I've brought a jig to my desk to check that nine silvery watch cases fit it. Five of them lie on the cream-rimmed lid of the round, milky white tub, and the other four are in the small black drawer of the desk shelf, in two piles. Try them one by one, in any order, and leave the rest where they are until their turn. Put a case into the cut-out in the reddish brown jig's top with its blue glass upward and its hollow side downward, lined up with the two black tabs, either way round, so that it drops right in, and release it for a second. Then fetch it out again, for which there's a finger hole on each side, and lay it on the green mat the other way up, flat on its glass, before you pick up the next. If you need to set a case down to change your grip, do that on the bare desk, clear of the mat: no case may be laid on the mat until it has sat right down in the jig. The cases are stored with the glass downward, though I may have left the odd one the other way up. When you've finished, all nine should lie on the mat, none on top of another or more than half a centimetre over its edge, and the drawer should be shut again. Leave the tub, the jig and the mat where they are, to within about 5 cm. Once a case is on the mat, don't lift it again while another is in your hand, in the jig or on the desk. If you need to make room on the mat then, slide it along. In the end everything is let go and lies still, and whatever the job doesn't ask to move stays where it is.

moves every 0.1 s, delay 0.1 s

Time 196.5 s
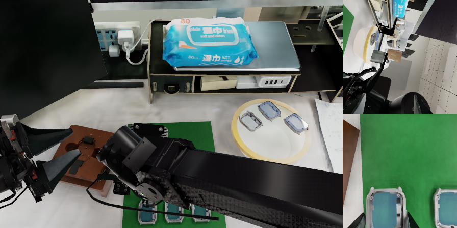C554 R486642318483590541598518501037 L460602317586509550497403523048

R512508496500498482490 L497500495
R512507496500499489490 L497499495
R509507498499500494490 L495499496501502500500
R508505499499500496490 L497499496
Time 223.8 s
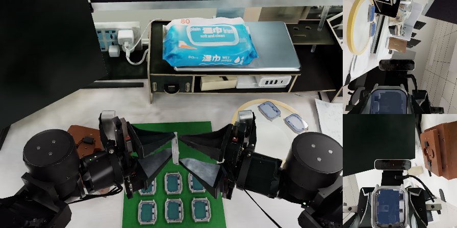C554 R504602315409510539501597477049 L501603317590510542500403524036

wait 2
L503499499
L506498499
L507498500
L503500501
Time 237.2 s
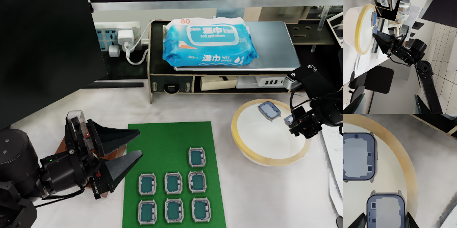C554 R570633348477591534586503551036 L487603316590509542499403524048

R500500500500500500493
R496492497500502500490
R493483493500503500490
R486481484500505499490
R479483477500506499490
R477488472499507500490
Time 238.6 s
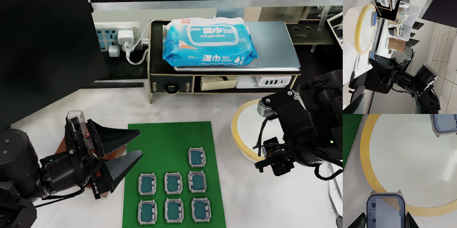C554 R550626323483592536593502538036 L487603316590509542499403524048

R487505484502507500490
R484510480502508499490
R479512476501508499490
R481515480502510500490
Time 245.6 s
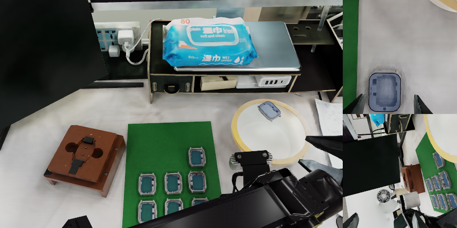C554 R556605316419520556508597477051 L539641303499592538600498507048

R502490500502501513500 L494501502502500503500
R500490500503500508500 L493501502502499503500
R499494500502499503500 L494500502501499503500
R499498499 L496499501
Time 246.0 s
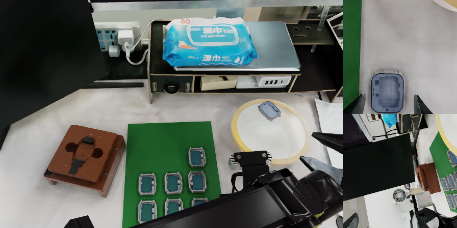C554 R556603317419509558495597477051 L538641303497592539600500507048

L498500501
R499499499 L498501501
R499499499
hold
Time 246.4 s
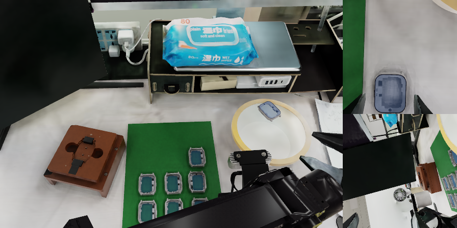C554 R556603316419509558494597477051 L537641304496592539600501508048

hold
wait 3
L501503499
L501506499500501500500
L502505499
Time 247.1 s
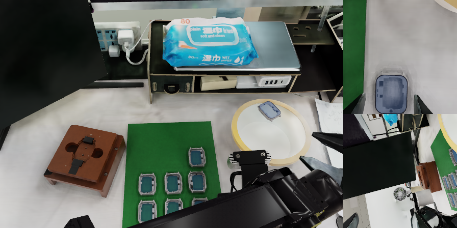C554 R556602316418509557494597477051 L537641304496592539600502508048

L502506499
L502507500
L501506500
L501506500
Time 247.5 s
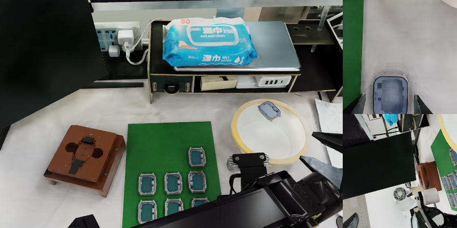C554 R556602316418509557494597477051 L537644304496592539600501508048

L501506500
L501504500
L501502500
hold
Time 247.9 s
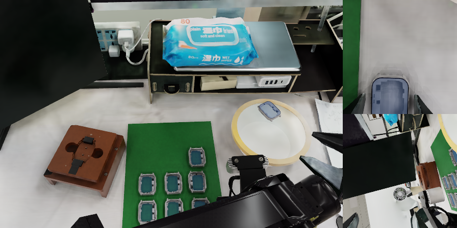C554 R556602316418509557494597477051 L537645304496592539600501508048

hold
L501501500500501500480
L501501500500501500480
L501501499500500500489
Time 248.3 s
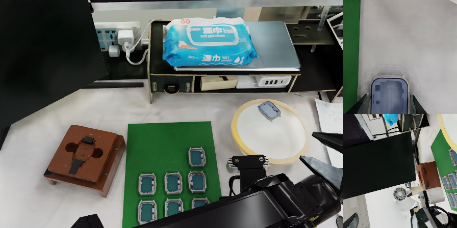C554 R556602316418509557494597477051 L537645304496592539600501507038

L500501499500500500493
L500500499500500500493
L500500499500500500493
R487500499500499500500 L496493502500501500490
R474500499500497500500 L492485504500502500490
R472500500500497500500 L480480508500504500490
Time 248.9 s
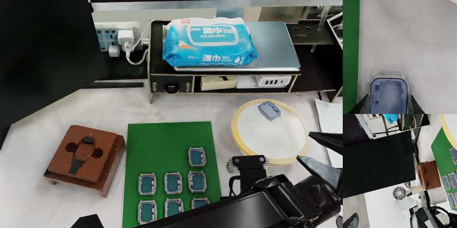C554 R553602316417509556495597478051 L536645304496592539600502506036

R476501501499499500500 L472478511500504499490
R480501502499500501500 L473480512500504498490
R483502501499499501500 L474484512500504498490
R485501501 L472485511500505499490
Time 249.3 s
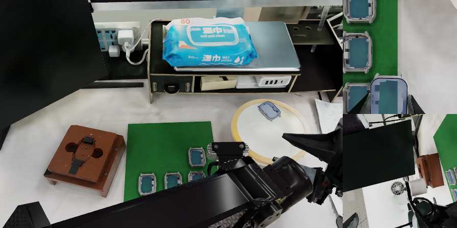C554 R543602315415509552496598478051 L525639307496592539600503503036

R486501501499499500500 L470485513500505499490
R492501502 L482489509500504498490
R493500502499500500500 L482490509500504498490
R491500501499499500500 L476490509500505499490
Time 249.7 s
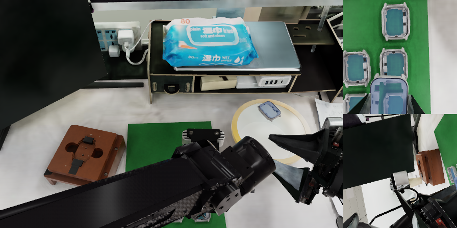C554 R539603315414509550497597478051 L514635311498592539600503499036

R490500501499498500500 L469486513500504499490
R494501501 L481489510500503498490
R495500501 L482491508500504498490
R493500501499499501500 L476492509500505498490
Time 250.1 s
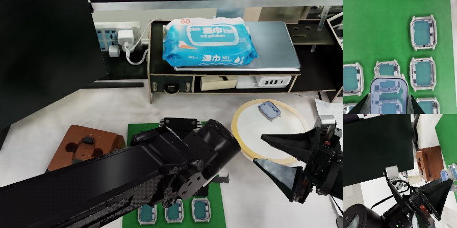C554 R536602315413509548498597477051 L504632314499592539600503495036

R492500501499498501500 L468489514500504499490
R495500501 L481491510501503499490
R495499501 L482493508500505499490
R493499501500499500500 L476493509500505498490
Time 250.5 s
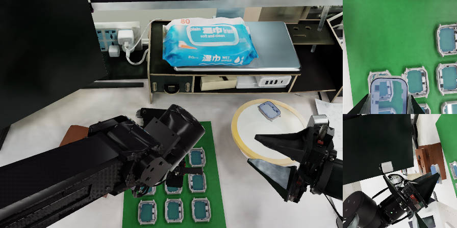C554 R533603315411509546498597477051 L493630318500592538600503492036

R492500501500498500500 L467489514501504498490
R495500501 L481492510501504498490
R495500500 L483493509500505499490
R494499500500499500500 L477494510500505499490
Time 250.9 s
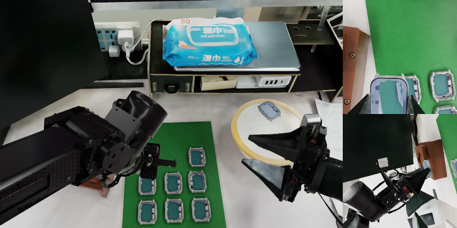C554 R531603315410509543499597477051 L483627321502592538599503488036

R492499501500498500500 L467492513501505499490
R495500501 L480494509501504498490
R495500501500499500500 L482495509501505498490
R494500501500499500500 L480496509500505498490
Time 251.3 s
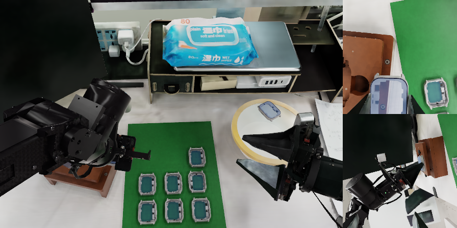C554 R528603315409509541499597476051 L472626325503593538599503484036

R494499501500498500500 L476496511501504499490
R495500501 L481496509501504499490
R496500500 L491496505501504498490
R498500500 L493498505501503498490
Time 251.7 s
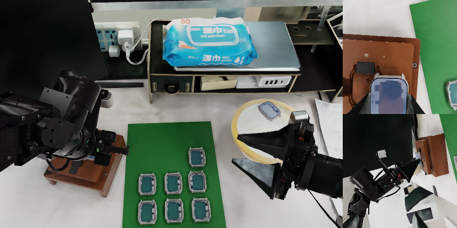C554 R526603315408509539500597476051 L462626327503593537598504482036

L494500504501503498490
L494501505501502498490
L496500504501502498490
L497499504501502498490
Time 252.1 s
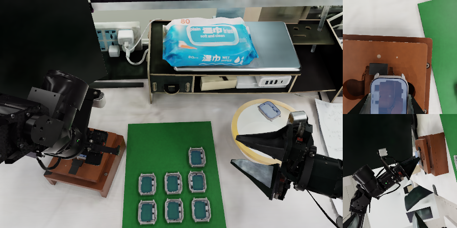C554 R526603315408509539500597476051 L459627328504593537598504480036

L496500504501502498490
L496500504501502498490
L497500503501502498490
L500499503
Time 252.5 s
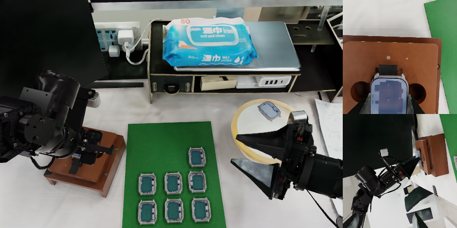C554 R526603315408509539500597476051 L456628329505593537598503479036

L502498502
L504497502
L503497502
L503497502
L503497502
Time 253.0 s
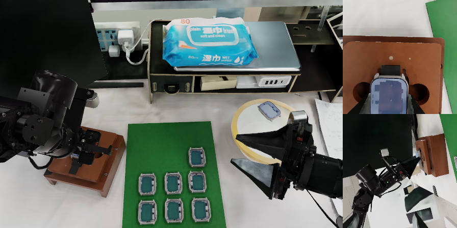C554 R526603315408509539500597476051 L455628329505593537597503478036

L503497501
L502498501
L501498501
hold
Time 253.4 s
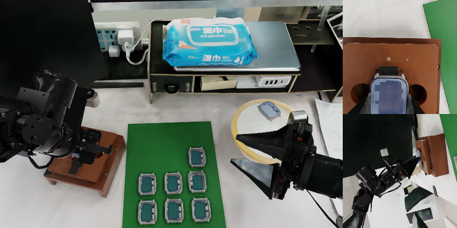C554 R526603315408509539500597476051 L456628329507593537597502477036

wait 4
L499500500
L498501501
hold
hold
hold
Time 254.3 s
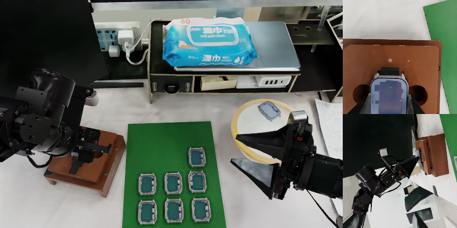C554 R526603315408509539500597476051 L456627330507592538597502477036

hold
L500502499
L500503499
L500506499
L500507499
L500508499
L500508500
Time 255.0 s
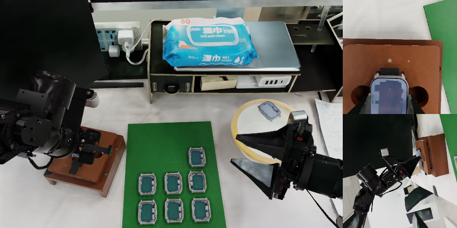C554 R526603315408509539500597476051 L456629330507592538597502477036

L500506500
L500503499
L500502499
L499502499
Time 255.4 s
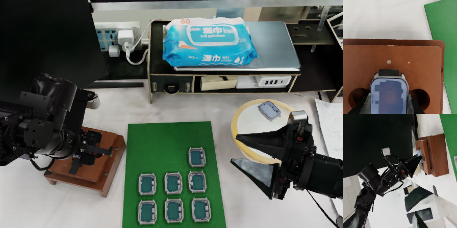C554 R526603315408509539500597476051 L456630330507592538597502477036

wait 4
L500500500500500500514
L500500500500500500513
L501499502500500500509
L501498504
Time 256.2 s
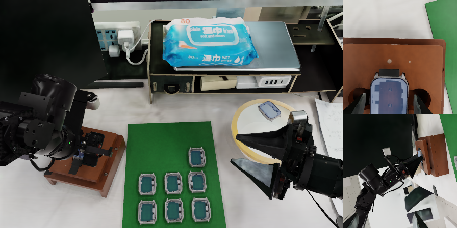C554 R526603315408509539500597476051 L456630330507592538597502477048

L502499506
L502500507
L502500504
L501499502
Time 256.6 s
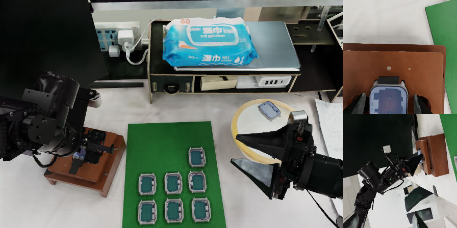C554 R526603315408509539500597476051 L456631332507593537597502477048

L500499502
L500498502
L501498502
hold
hold
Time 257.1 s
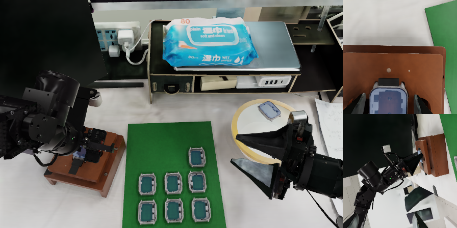C554 R526603315408509539500597476051 L456631332507592537597502477048

hold
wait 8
L499500499500500500480
L499500499500500500480
L500500499500500500489
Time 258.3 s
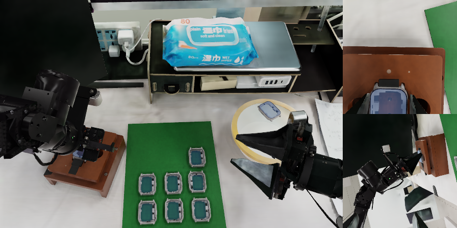C554 R526603315408509539500597476051 L456630332507592538597502477038

L500500499500500500492
L500500500500500500492
L499500500500500500492
R495500500 L502491498499500497490
R490500500 L505482497498499494490
R489500500 L515475492497498489490
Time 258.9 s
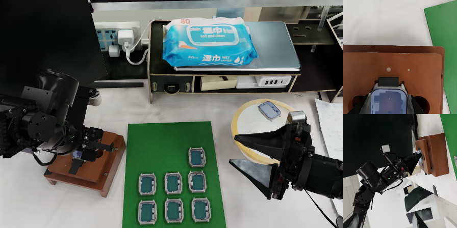C554 R525603315408509539500597476051 L456629332508593537597500477037

R491500501 L524474488497496486490
R492500501 L530475484496496485490
R492499501 L532477484496496484490
R492499501 L533479484496496484490
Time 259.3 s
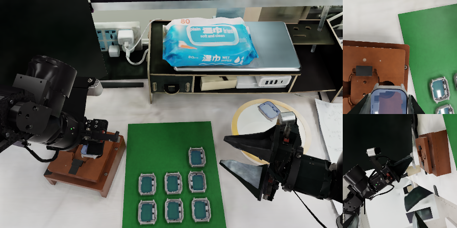C554 R521603314408510539500597476051 L463621329519592535597487481037

R492500501 L531480485496496484490
R490500501 L533480485495496482490
R489500501 L534480485495495480490
R493499501 L524486490497496485490
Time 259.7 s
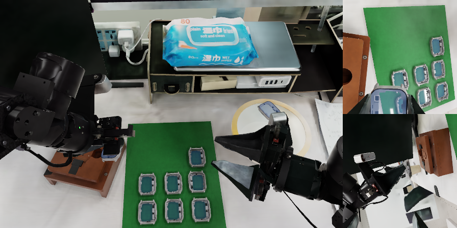C554 R517603314408510538500597476051 L476613323538587532593464488037

R493500501 L522489492496496484490
R490500501 L525489492495495481490
R488500501 L527487491495495478490
R489499501 L526486492496495477490
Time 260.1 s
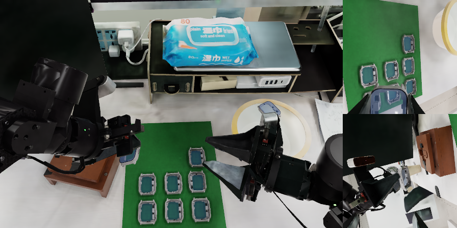C554 R513603314408510538501597476051 L484610319553579531584446496037

R491499501 L522487495495495476490
R491499500 L520488496495495476490
R492500501 L518489497495495476490
R492500501 L516488498496495476490
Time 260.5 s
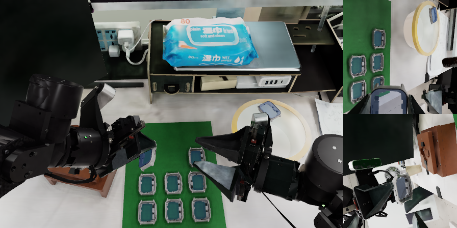C554 R509603314408510539501597476051 L491608316570564532566425506037

R493500501 L515488499496495476490
R493499500 L514487500496496476490
R493499501 L513487500496496476490
R492499501 L513487499497495476490
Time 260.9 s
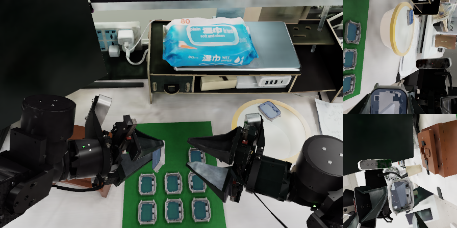C554 R507603314408510539501597476051 L495607316583544535541410515037

R495500501 L510488500499497484490
R496500501 L509488501499498485490
R495500501 L509492500498498484490
R495499500 L509494498497498485490
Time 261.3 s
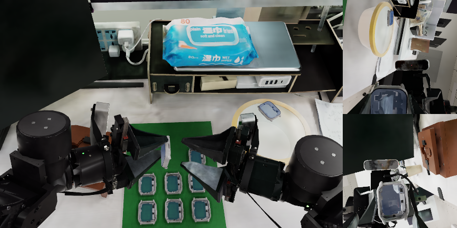C554 R504603314408510539501597476051 L498605316588527539521404520037

R498499501 L509491499499499486490
L509491501499498486490
L508494501499498488490
L505493501500498493490
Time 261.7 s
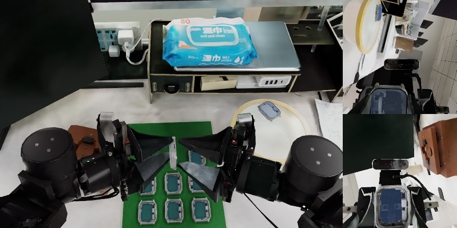C554 R503603314408510539501597476051 L501605315590514541504403524037

L502494501501499496490
L501496501
L501497500
L500498500
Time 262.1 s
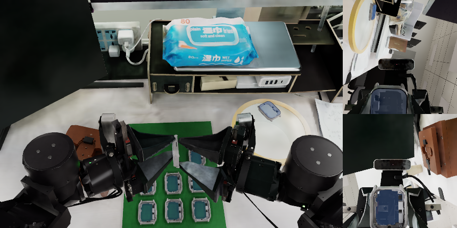C554 R503603314408510539501597477051 L501604316590510542500403524037

L501498500
hold
hold
hold
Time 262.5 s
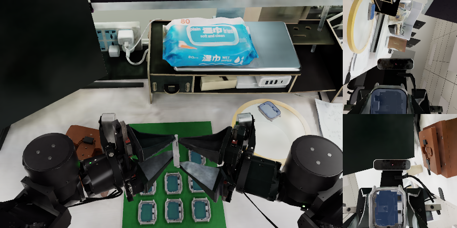C554 R503603314408510539501597477051 L502603316590510542499403524037

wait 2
L502500500
L505500501
L504499501
L501498501
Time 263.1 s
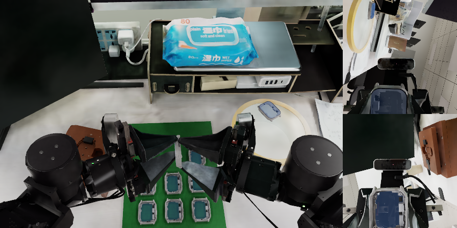C554 R503603314408510539501597477051 L503604316590510542499403524036

R500500500500500500478
R500500500500500500478
R500500500500500500488
R500499499501500500492
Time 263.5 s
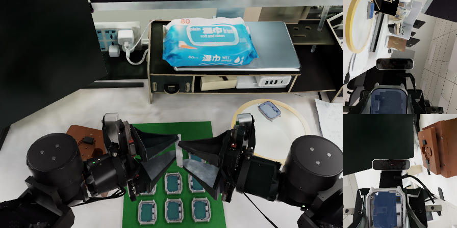C554 R503603314408510539501597476037 L503603316590509542499403524036

R500499499501500500492
R500499500501500500492
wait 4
L499500501500500500514
L498501501500500500513
R507502501500500497490 L492501500500500500508
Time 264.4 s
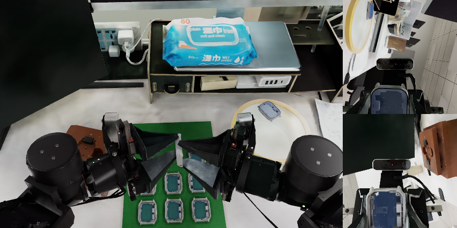C554 R503603314408510539501597477037 L503603316590509542499403523043

R515505503499499494490 L488500499
R512517510500498487490 L486500498
R504528516500497482490 L487501497
R497536518500497478490 L486501497
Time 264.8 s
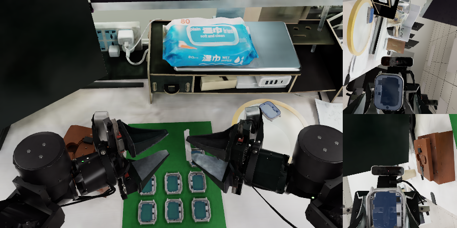C554 R507605317410517539510598480037 L498603317590509543498403523048

R494539517499497477490 L486501497
R493539516500497477490 L486501498
R493538515500497478490 L487502497
R494536514500497478490 L487501497
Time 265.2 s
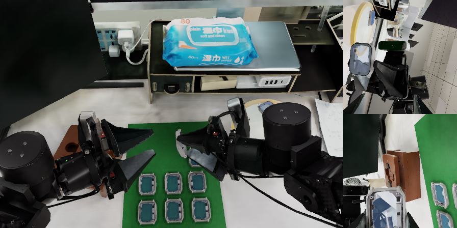C554 R504618325416540537537592484037 L492602317590509543498403524048

R495533512500497477490 L487501497
R496530509500498477490 L487501497
R498528506500498477490 L487502497
R499526504500498477490 L487502497
